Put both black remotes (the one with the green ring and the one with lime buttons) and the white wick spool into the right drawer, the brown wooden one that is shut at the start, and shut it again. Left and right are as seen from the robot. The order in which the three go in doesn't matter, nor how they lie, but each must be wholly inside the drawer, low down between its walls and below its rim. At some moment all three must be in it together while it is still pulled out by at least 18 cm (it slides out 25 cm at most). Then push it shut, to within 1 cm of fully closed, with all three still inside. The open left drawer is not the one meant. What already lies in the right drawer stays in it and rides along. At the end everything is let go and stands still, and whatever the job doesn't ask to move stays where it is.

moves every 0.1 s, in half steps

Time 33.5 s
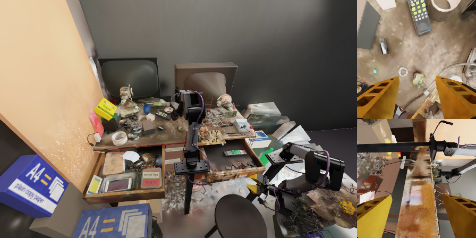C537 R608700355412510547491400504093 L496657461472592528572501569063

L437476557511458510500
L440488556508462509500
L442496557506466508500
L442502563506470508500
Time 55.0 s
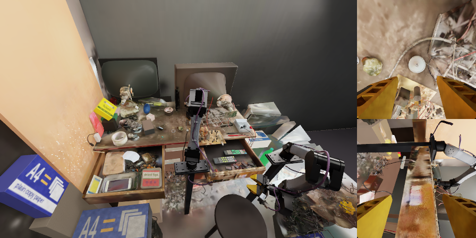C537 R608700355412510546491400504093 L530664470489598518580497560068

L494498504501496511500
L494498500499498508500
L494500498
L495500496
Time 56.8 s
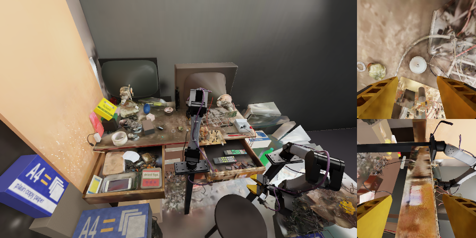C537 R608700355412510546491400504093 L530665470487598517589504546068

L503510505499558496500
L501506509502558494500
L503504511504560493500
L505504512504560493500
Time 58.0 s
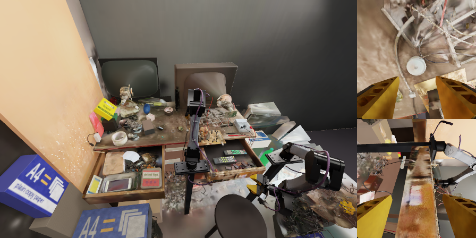C537 R608700355412510546491400504093 L529669470502599514595503469063

L505546512505540491500
L505554512505528491500
L507558511505518491500
L506550513507512492500
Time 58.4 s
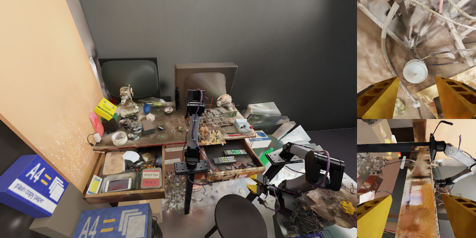C537 R608700355412510546491400504093 L529676470504599512591501458063

L505540512509508492500
L504524514509506490500
L504514514508504490500
L505510512507504492500
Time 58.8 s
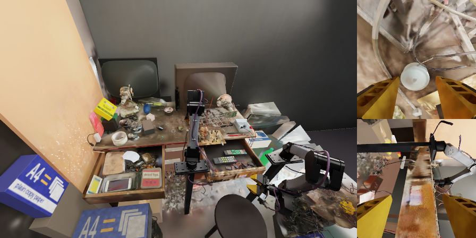C537 R608700355412510546491400504093 L530679470504599513590502457063

L503510509505504491500
L503510509505504491500
L504510508505504491500
L503508505504504493500
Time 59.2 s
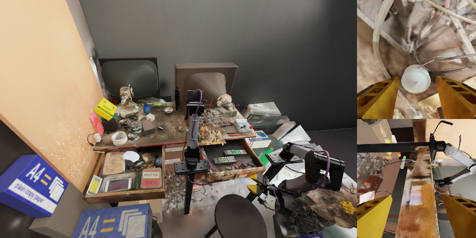C537 R608700355412510546491400504093 L530680471507599515590501457063

L503506503502502494493
L503502503503502497493
hold
hold
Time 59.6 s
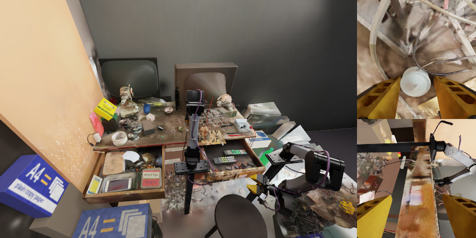C537 R608700355412510546491400504093 L530680471509598516590499456057

hold
hold
L501498498500500500476
L501498498500500500476
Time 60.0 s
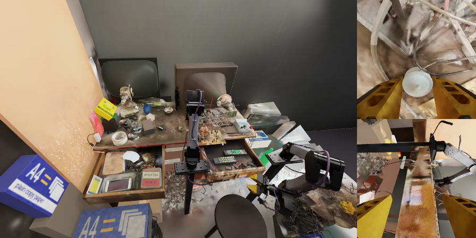C537 R608700355412510546491400504093 L530680472509598516590499456047

L501498496497500501486
L501498496497500501486
L501498498497500501486
L501472498
L501444498
L493412496
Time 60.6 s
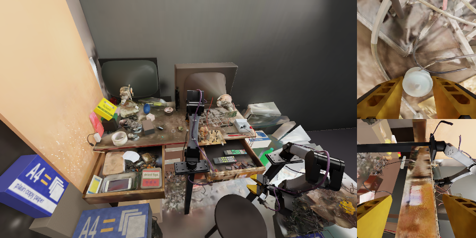C537 R608700355412510546491400504093 L530679471509599515590499456047

L487382494
L471358478
L455338464
L463370465
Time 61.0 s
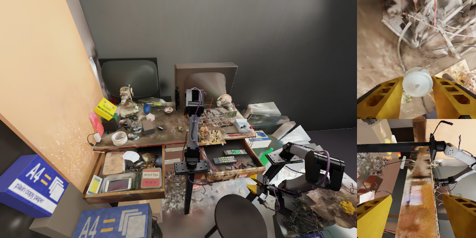C537 R608700355412510546491400504093 L526663471508598516590500456047

L480414470
L497456476
L502472482
L503470490
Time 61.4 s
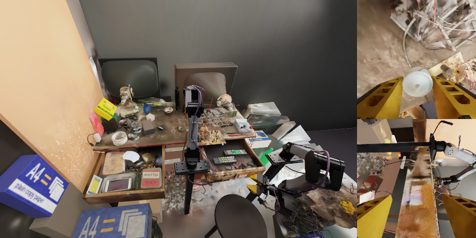C537 R608700355412510546491400504093 L523659468508599514590499457047

L501470496
L502472501506500500490
L501480503506500500490
L501488503
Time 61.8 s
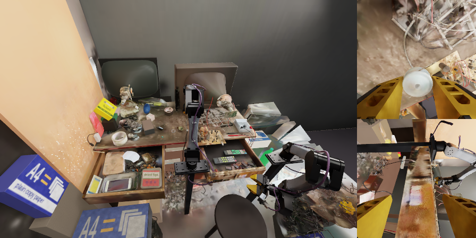C537 R608700355412510546491400504093 L523655467508599515590499456047

L501496503
hold
hold
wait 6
R500500500500500500481 L509500473500496500490
